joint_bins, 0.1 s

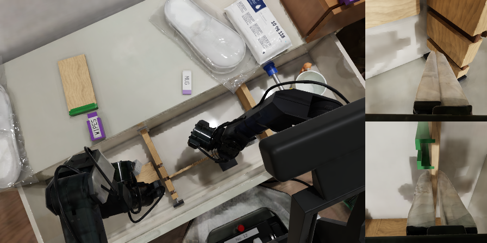R joints 44 151 -99 13 -25 123, 274 -10 -131, 1 1 -100, -100 -6 -1, 8. L joints -8 136 -49 -31 -26 -7, 231 199 -138, -16 -49 -85, 4 -87 50, 0. Camera 251 119 762, 17 -7 -98, -40 -92 0

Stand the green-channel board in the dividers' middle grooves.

128 128 128 128 128 128 0 128 130 126 128 128 128 0
